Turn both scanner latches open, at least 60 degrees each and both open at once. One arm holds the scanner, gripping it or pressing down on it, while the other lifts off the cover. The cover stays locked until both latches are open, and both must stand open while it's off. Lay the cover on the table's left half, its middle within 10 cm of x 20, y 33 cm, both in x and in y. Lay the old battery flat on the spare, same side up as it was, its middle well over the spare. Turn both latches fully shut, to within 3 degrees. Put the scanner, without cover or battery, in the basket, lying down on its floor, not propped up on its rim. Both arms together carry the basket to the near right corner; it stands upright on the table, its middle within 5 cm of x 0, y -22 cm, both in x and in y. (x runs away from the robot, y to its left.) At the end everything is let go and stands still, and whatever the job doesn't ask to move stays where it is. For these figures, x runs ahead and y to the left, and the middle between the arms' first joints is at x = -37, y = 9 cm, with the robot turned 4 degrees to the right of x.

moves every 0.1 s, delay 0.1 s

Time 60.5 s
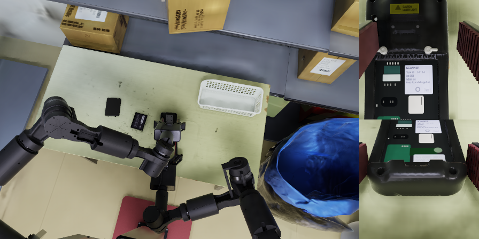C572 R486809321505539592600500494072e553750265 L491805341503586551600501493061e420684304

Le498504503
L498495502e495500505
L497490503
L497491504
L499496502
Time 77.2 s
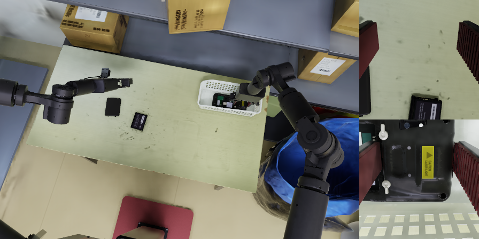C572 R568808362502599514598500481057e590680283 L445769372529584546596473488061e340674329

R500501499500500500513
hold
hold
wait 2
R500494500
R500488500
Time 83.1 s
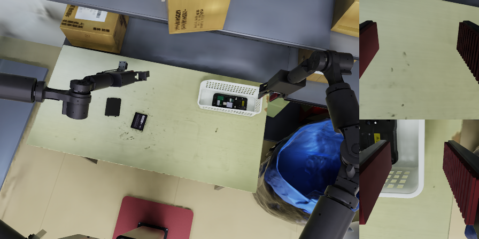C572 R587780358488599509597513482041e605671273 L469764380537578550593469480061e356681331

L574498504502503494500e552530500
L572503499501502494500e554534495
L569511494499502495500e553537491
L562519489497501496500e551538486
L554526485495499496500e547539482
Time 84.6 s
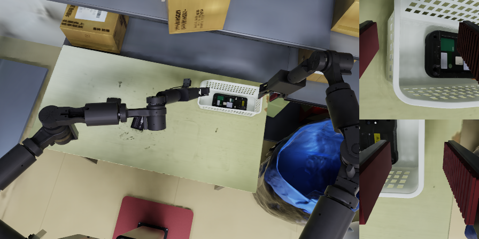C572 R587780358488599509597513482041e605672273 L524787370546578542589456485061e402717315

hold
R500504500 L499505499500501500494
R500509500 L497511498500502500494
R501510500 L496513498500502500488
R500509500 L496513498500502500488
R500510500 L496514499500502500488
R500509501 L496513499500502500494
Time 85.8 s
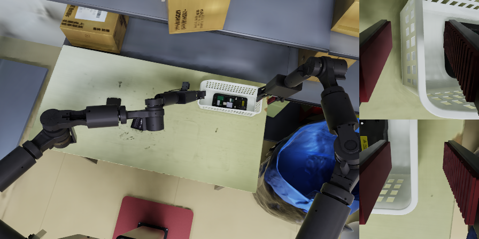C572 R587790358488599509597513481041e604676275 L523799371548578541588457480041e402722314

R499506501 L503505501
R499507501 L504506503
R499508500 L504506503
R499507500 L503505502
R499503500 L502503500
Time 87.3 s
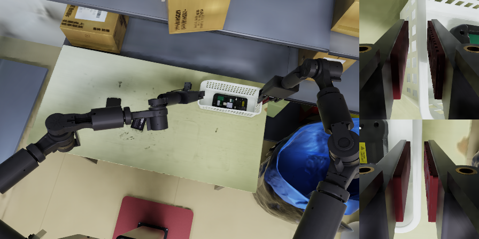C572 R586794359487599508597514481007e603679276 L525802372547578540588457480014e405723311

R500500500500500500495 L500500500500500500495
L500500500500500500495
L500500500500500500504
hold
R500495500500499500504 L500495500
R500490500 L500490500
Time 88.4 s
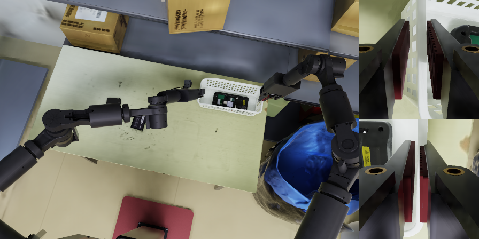C572 R585788360487599509597514481003e603676275 L525796372547578541588457480013e404719313

hold
hold
R499500494 L499499494
R498500489 L498499489
R498500487 L498500486500499500500
R498499487 L498499487
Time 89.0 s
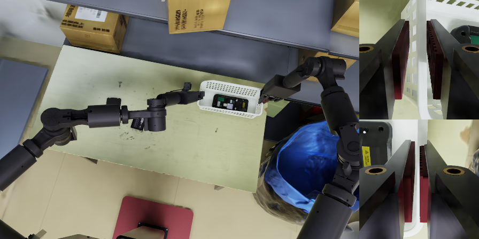C572 R584788356487599508597514482003e606674273 L524796368547579540588457482013e402719314

R498499487 L498499486
R498499487 L498499486
R499499491500499500500 L498500491
R499500492 L498500492
R498500489 L498500488
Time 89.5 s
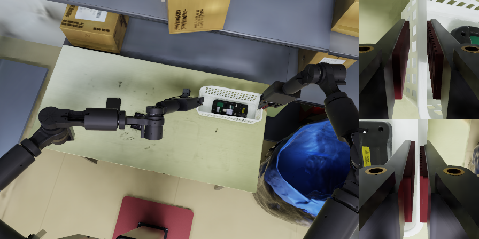C572 R583788350487599508597514482003e610670269 L523796362546579541588457482013e400720315

R498499487 L498500486500499500500
R498499487 L498499486
R497500487500499500500 L498499486
R498499487 L498500486
R499499492 L498500491
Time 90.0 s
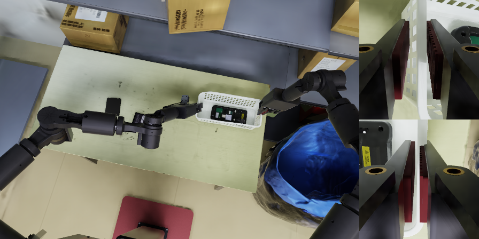C572 R582788343487599508598514483003e614667265 L522796354546579541589457483013e399721316

R498500492 L499500491
R497500489 L498500489
R498499487 L498500487500499500500
R498499487500499501500 L498499486
R498500487 L498499485
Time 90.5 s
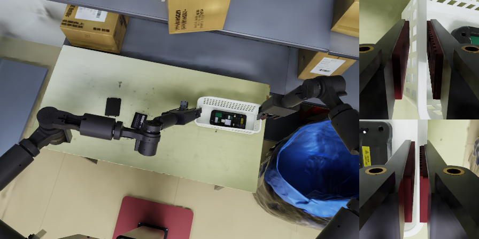C572 R581787338486599508597515483003e617665262 L520795349545579542589457484013e398722316

R498500487 L498500486
R499500491 L499500491
R499500492500499500500 L499500491
R498500489 L498500488
R498500487 L498500485
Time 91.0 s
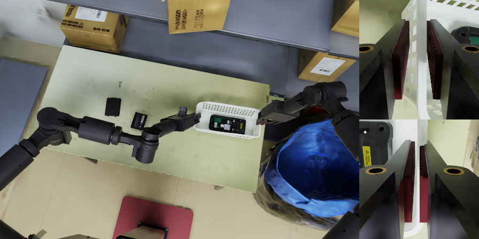C572 R580787332486599508598515484003e619663258 L519796343545579542589457485013e398723316

R498499487 L497500486500499500500
R498499487501499499500 L498500486
R498500487 L498500485
R499500492 L499500490
R499500491500499500500 L499501490
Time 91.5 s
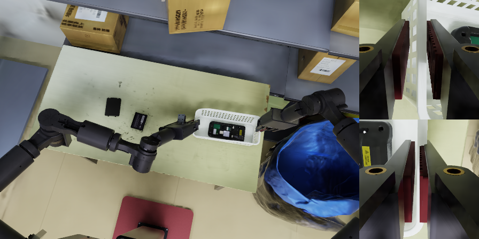C572 R579787325487599508598514485003e622661254 L518796336545579542589457485013e398724315

R498501488 L498500488
R498501488 L498500486500499500500
R498500488500499500500 L498500486
R498500487 L498500486
R499500487 L498501486
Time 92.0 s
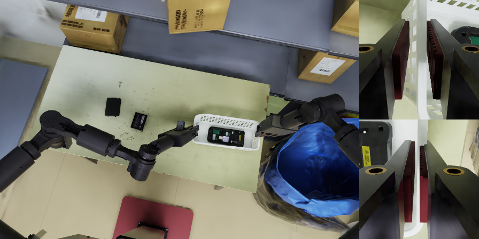C572 R578787320486599508598515486003e624660251 L517796330545579543589457486013e399725314

R499500491 L499500490
R499501491500499500500 L499500491
R498501489 L498501488501499500500
R498501488 L498501486
R498501487 L498501485e503497499
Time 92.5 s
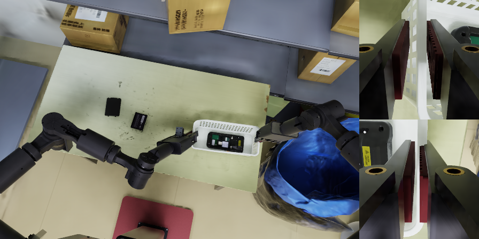C572 R577788314486599508598514487003e626659247 L516796323544578544589457487013e400726313

R498501487500499500500 L498501486e503497499
R498501487 L498501487
R499501491 L499500491
R499503492 L499502491
R498505489 L498505489
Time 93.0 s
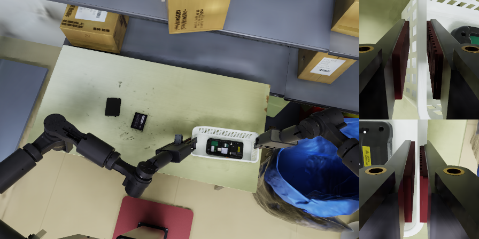C572 R576789309486599508598515488003e628659244 L515797317544578544589457487013e402726311

R498506487 L498506487500499500500
R498506487 L498506486
R498506487 L499505486e504498498
R498505489 L499505488e503496500
R499506494 L499505495
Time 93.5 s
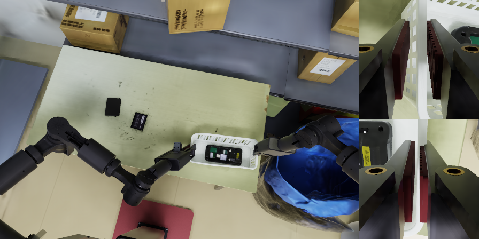C572 R575792302487599508598514488003e629659242 L514800311544578544589457488013e403727310

R500507498 L500507499
R500504500 L500505500
R501502500
R500501500500500500538 L500500500500500500528
R500500500500500500538 L500500500500500500528
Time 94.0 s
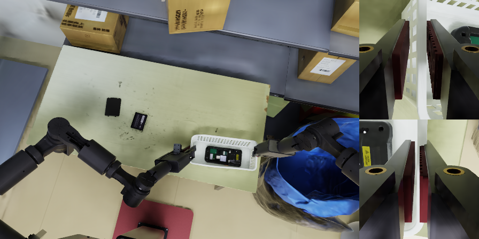C572 R575793302486599508598515489011e629659242 L514801310544578544589457488018e404727309

R500500500500501500529 L500500500500500500521
R500500500500501500510 L500500500500500500505
hold
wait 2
R501494500 L499494501
R502489500 L497488501
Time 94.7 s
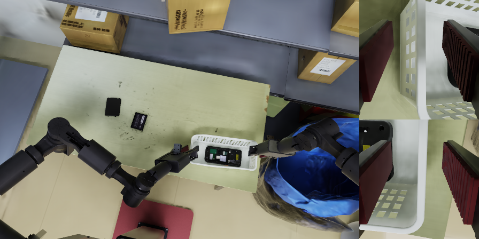C572 R576793301487599508598514489040e629659241 L514801310544578544589456487039e404727310

R503486500 L497486500
R503485500 L497486501
R502487501 L498487501
R502487501 L498487501e500488506
R501486500 L498486500e501486506
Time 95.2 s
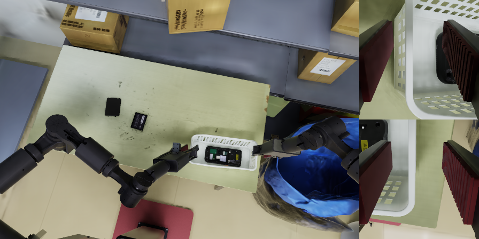C572 R578787301488599507598513488040e631658237 L513793310545578544589456487039e403724311

R501485501 L498485501
R502485501 L498485501
R502485501 L498485501
R501485501 L499486501
R501485501 L499486501
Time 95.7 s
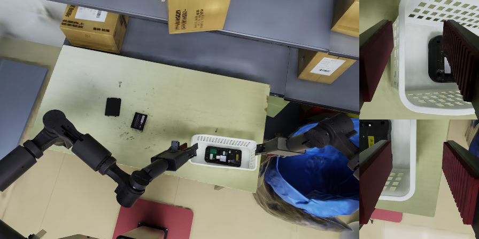C572 R579779300488599507598513488040e632658234 L512786310545578544589456487039e404719313

R501491501 L499491501
R500497501 L500497500
hold
hold
hold
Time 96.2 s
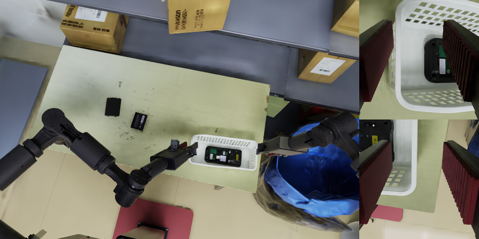C572 R579777300488599507598513488040e633658232 L512784310545578544589456487039e404718314

hold
hold
hold
hold
hold
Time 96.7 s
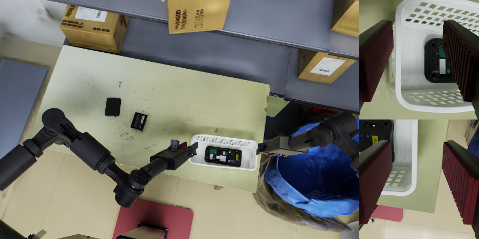C572 R579777300488599507598513488040e633658232 L512784310545578544589456487039e404718314

hold
hold
hold
hold
hold
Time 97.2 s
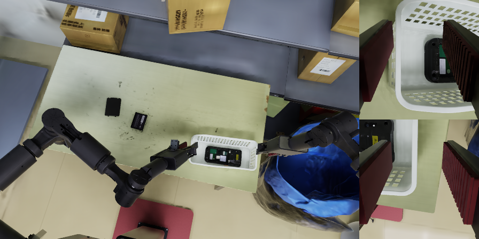C572 R579777300488599507598513488040e633658232 L512784310545578544589456487039e404718314

done
